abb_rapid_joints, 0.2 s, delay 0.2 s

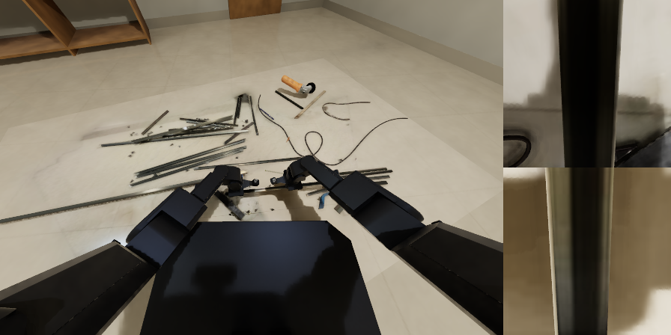R joints -28 18 44 -58 11 64 43, 497 -172 79, 1 -1 -100, 99 11 1, 15. L joints 21 -9 -36 62 -2 -54 -64, 468 92 80, 0 1 -100, -99 -11 0, 15. Torso joints 328. Base. Camera 220 26 751, 50 -1 -87, -1 -100 1
T_ROB_R: MoveAbsJ [-28.1,18.0,44.0,-58.0,11.1,63.8,42.9], vmax, fine, tool0;
T_ROB_R: g_MoveTo 14.8;
T_ROB_L: MoveAbsJ [20.6,-8.8,-35.8,61.9,-2.2,-53.9,-64.3], vmax, fine, tool0;
T_ROB_L: g_MoveTo 15.0;
Set_torso [328.1];
Set_base [0.0,0.0,0.0];

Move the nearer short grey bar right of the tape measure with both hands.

T_ROB_R: g_MoveTo 0.0;
T_ROB_L: g_MoveTo 0.0;
Set_base [19.8,-0.7,-0.7];
